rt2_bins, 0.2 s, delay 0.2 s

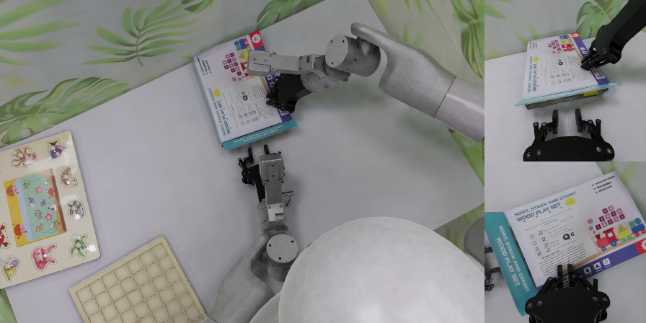R 472 -155 51, 25 45 -86, 89 -45 2, 8. L 379 -75 31, 88 -26 -40, -28 -96 -1, 27. Camera 120 92 1124, 23 -11 -97, -44 -90 0

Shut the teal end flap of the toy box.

0 128 128 128 128 128 128 219 123 129 129 129 129 128 155
